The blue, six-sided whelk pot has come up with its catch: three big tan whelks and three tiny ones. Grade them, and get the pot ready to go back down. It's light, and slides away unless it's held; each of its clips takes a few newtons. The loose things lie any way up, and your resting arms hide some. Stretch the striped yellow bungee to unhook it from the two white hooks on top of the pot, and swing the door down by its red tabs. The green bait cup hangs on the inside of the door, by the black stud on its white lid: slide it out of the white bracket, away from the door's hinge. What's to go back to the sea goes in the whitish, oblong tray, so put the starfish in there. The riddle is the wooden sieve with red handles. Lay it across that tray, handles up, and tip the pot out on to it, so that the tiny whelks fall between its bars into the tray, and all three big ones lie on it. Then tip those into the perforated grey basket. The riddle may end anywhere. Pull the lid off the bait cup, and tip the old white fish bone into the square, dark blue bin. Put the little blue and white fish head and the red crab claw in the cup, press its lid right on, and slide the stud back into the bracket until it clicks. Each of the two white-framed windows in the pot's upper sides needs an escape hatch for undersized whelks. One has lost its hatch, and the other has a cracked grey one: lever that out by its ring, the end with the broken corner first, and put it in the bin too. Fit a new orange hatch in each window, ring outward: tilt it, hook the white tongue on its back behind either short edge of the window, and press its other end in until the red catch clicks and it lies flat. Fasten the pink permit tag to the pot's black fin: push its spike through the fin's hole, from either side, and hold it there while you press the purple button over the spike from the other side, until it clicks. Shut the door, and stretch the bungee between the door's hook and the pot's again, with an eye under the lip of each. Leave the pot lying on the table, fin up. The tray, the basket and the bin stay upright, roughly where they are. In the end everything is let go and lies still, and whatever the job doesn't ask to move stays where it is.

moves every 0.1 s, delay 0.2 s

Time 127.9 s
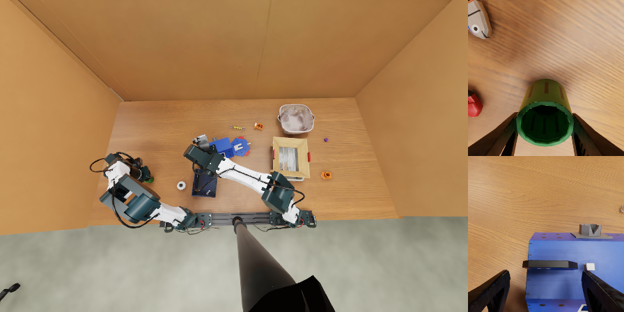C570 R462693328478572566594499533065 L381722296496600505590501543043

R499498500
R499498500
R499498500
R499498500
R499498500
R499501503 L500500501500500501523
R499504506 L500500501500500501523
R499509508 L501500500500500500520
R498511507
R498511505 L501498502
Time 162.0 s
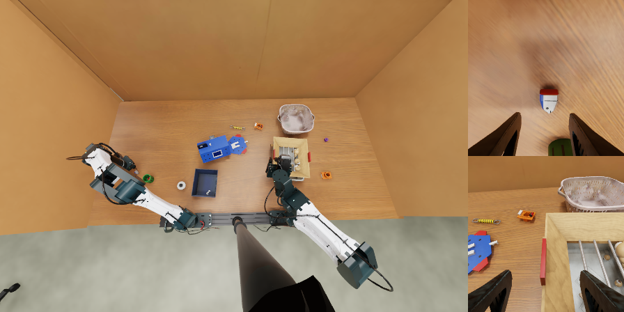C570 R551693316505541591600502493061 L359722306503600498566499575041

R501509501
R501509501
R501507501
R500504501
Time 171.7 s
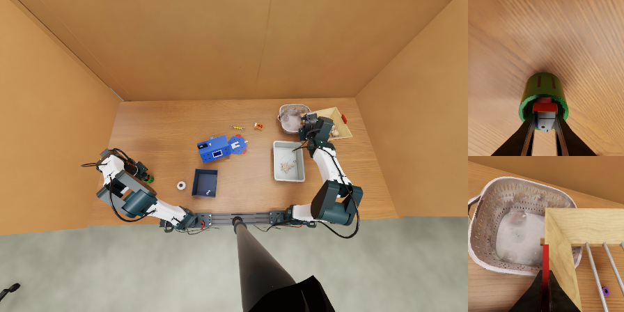C570 R593690360516565575594467508005 L380718297505600498567498575017

R496507504486500481495
R497506503487500482495
R497506503488500483495
R497507502489500483495
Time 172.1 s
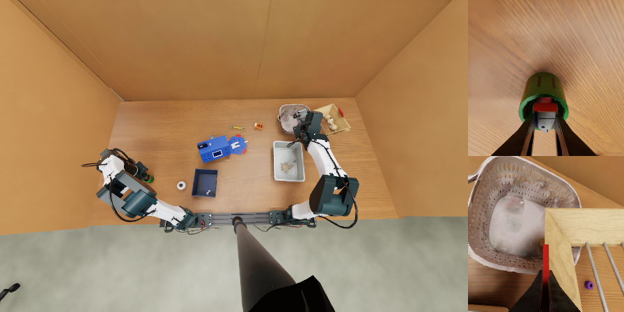C570 R591692362528571565587452514005 L381718297505600498567498575017

R496507502489500484495
R496508501488501484495
R497507501488501484495
R497506501488501484495
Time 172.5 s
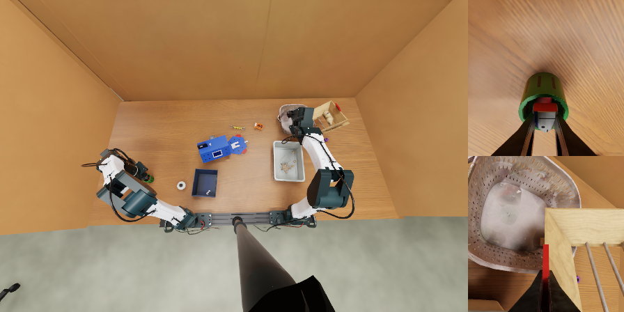C570 R589693363539572557578442521005 L381718297505600498567498575017

R497506501488501484495
R496505502489501484495
R495505502489500484495
R495506501488501483495
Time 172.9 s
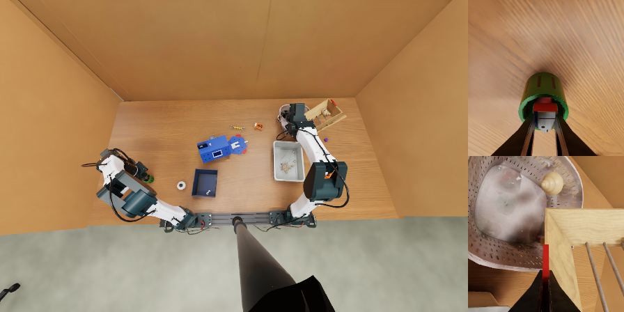C570 R588694365549572549569434528005 L381718297505600498567498575017

R495506501488501483495
R495506502488501483495
R495505502488501484495
R495505502489501484495
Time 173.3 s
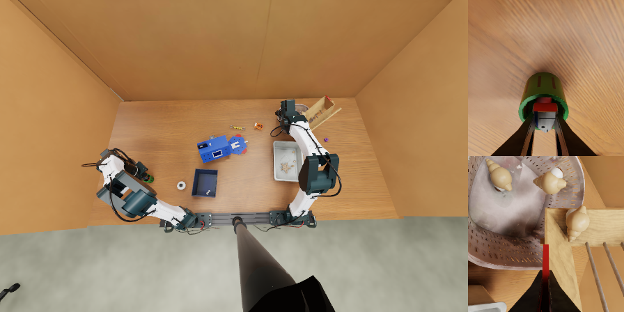C570 R586695366560569541558428537005 L381718297505600498567498575017

R494506501489501484495
R496507499491501488495
R496506499492501488495
R496505499491501487495
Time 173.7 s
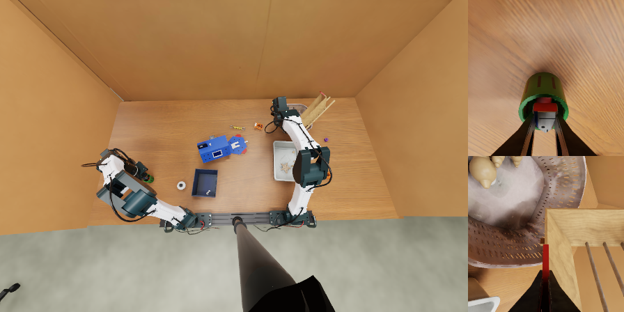C570 R584695368568564534548425545005 L381718297505600498567498575017

R496506499492500488495
R494508500492500488495
R494507499490501487495
R495506500492501488495
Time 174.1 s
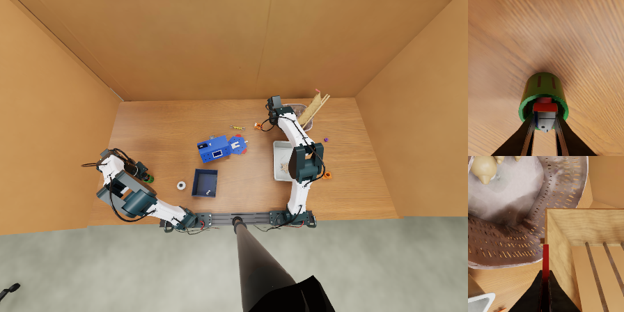C570 R583695369575559529540424552005 L381718297505600498567498575018

R496506500496501492495
R498505497499501495495
R500503496499501496495
R499504495499501497495
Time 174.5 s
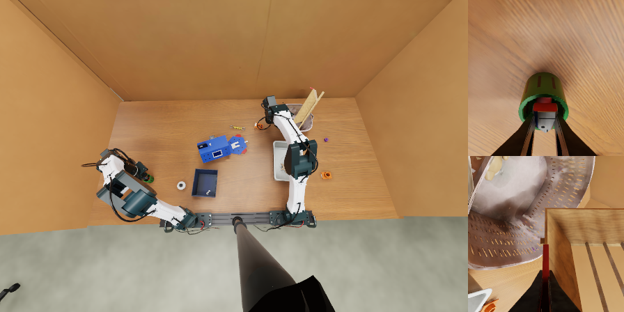C570 R582696370578556527535425555005 L381718297505600498567498575018

R499505496499501497495
R499506496
R499506496
R500507496
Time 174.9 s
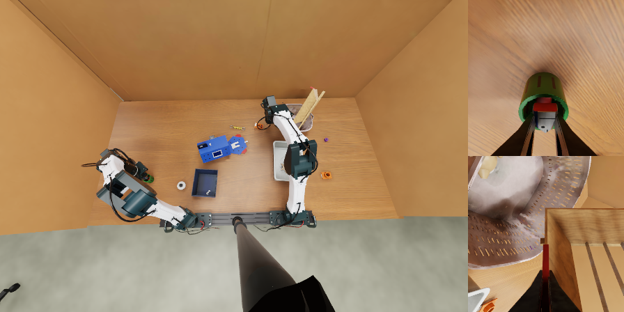C570 R582695370579554527534423554005 L381718297505600498567498575018

R500507496
R500506497
R500505498
R500503499
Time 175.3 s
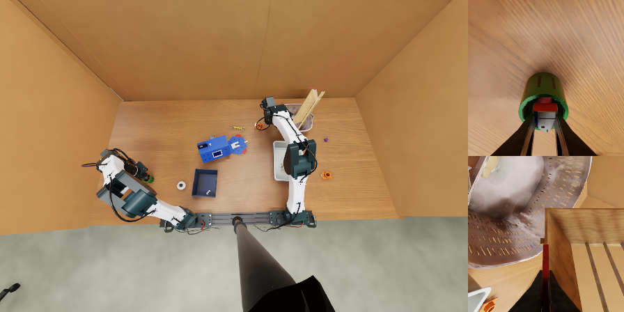C570 R581696369580554526534423555005 L381718297505600498567498575018

hold
hold
hold
R499486499 L500500500500500500514
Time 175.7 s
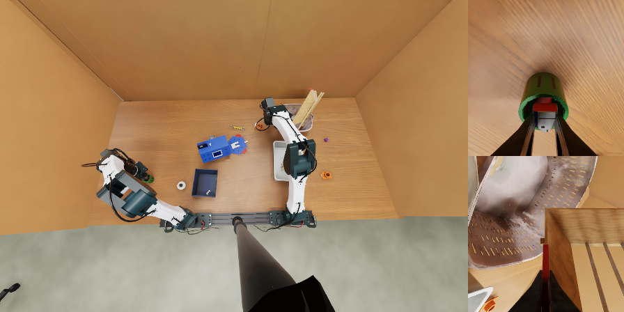C570 R581697369580554525534424556005 L381718297505600498567498575018

R499471499501500501495 L500500500499500500507
R494466497508500505495 L499495501500500500505
R488465497517501510495 L498489502
R484468489522501515495 L497484503
R482468483525501518495 L494480505
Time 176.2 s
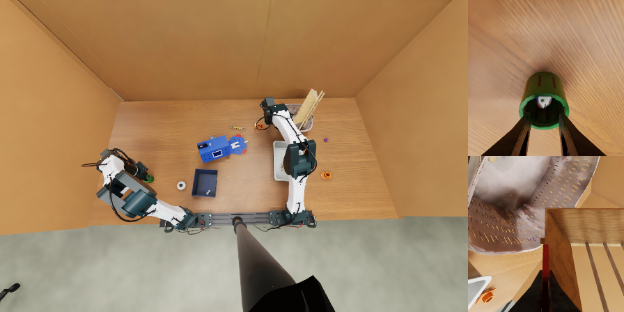C570 R581694367580555524534425557005 L381718297506600497567498575025

R481470481525502520495 L492482507502500502500
R481475480524502520495 L492486506502500503500
R480480480524502521495 L494490505
R479481480523501521495 L495491504
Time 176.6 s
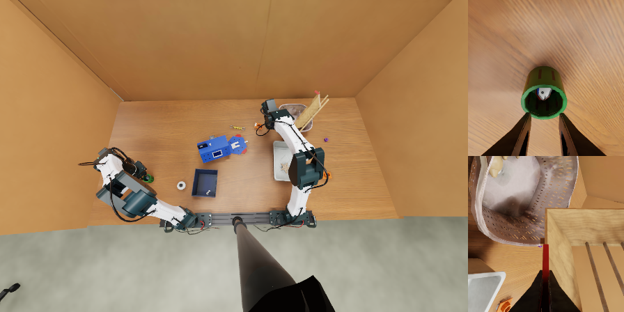C570 R575688360571559538548420536005 L381715297506600497567498575025

R479482479523501522495 L495491505
R480482480523501522495 L495491505
R481484479522501523495 L496492504
R481487478521501523495 L498494503
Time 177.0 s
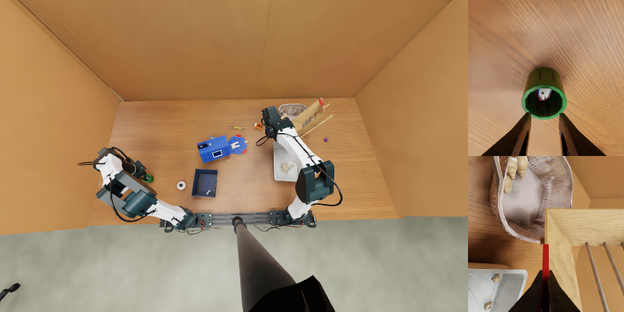C570 R570686353561561550562424518005 L380714297505600497567498575025

R481489478520500523495 L499496501
R481491478520499524495 L499497501
R482493477519499524495 L500498501
R482494476518499525495
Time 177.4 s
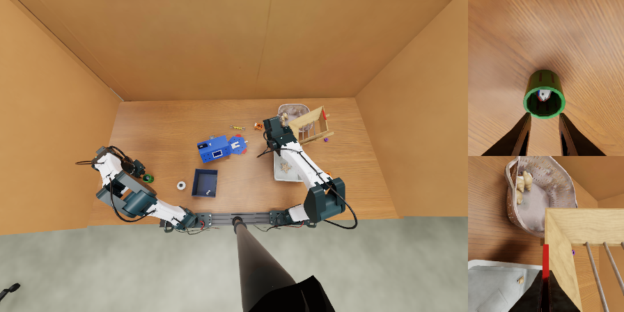C570 R566686346551561561574433504005 L379713298505600498567498575025

R482496477518498525495
R482498477518497525495
R482501476517497525495
R482502475516496526495
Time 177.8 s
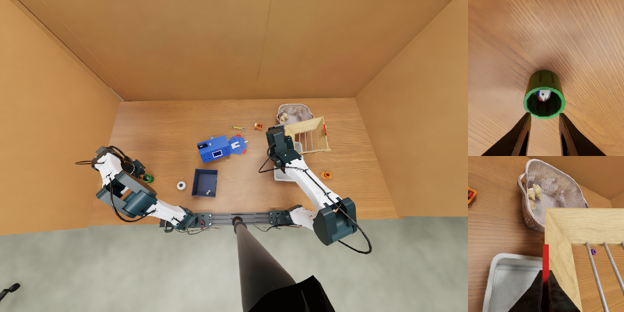C570 R562687338539558572587451493005 L379713298505600498567498575025

R482502475515496526495
R482502475515495526495
R481502477515495525495
R482503478515495524495
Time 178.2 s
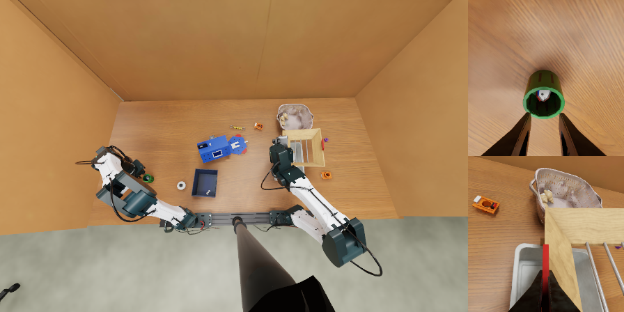C570 R559690328525552581596474488005 L379713298505600498567499575025

R485501486510496518495
R489504493506496513495
R490506498504496509495
R491508498503496507495
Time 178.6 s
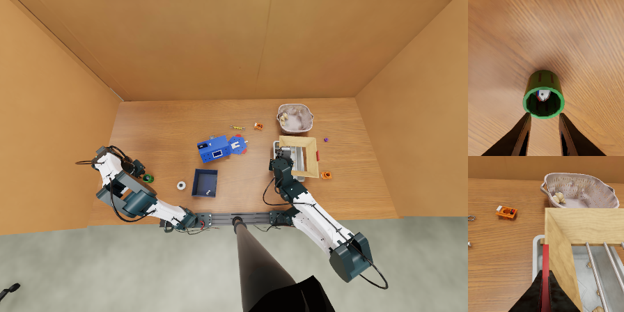C570 R557693323516546587599492486005 L379713298505600498567499575025

R491507499503496505495
R491504500503496505495
R492503500502496503495
R493502501501496503495
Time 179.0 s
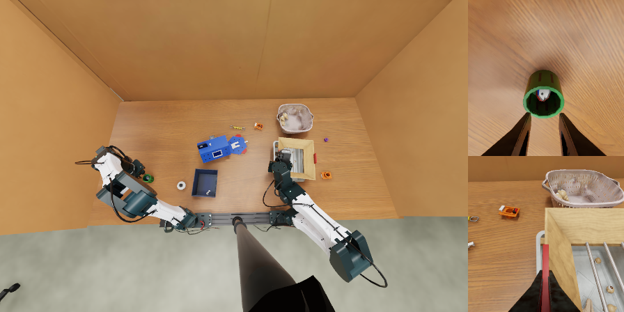C570 R556697322514545588599496486005 L379713298504600498567499575025

R493502502501496503495
R493503502502496503495
R493502502502496503495
R493500501501496502495
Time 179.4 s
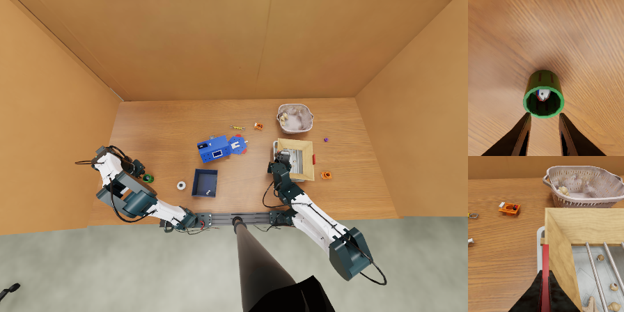C570 R556700322514544589599497486005 L379713298504600498567499575025

R493500501500496502495
R494500500500496502495
R494499500500496502495
R494500500500496502495
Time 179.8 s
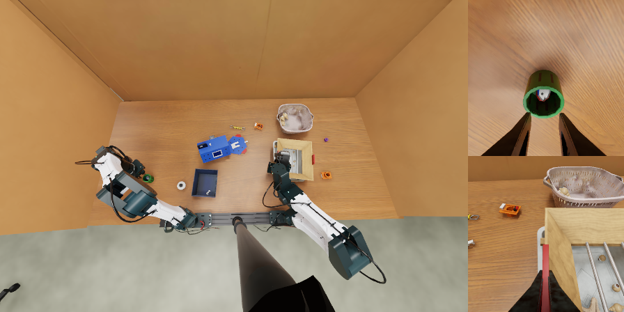C570 R556700322514543589599497486005 L379713298504600498567499575025

R494500500500496502495
R494500500500496502495
R494499500500496501495
R495499500500497501495
R497499500
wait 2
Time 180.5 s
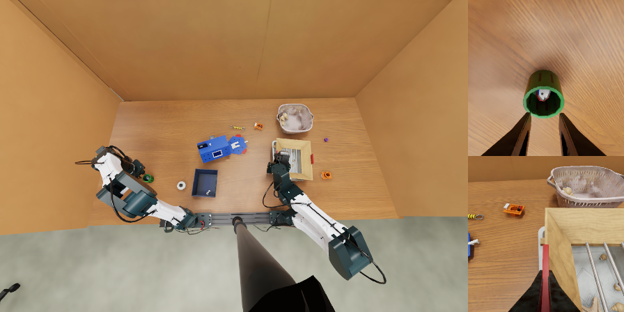C570 R554700322511544589599499489005 L379713298504600498567499575025

hold
hold
hold
R499497500500499500495 L504490499500500500519
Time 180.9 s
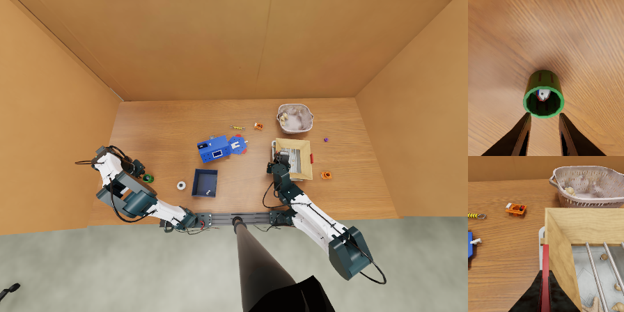C570 R554700322510544589599499490005 L379713298504600498567499575025

R497495499 L509479498500501500519
R495495499500497500495 L521481497501504501509
R494496499 L529488497502506503500
R493497500501497500495 L537499492500506501500
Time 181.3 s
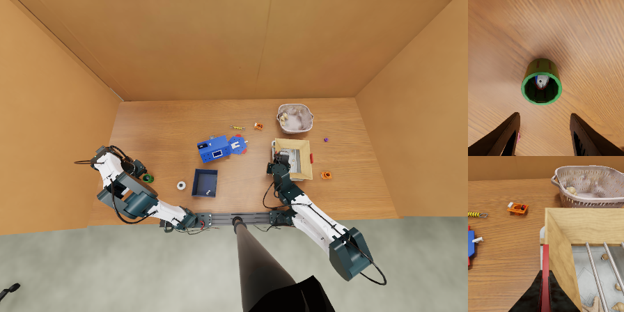C570 R553700321508544589600499492005 L384707297504600498568499573043

R495499500 L542508488498506499500
R497501500 L541511488498506499500
R498502500 L541510487499506499500
R499502501 L541508487499506500500
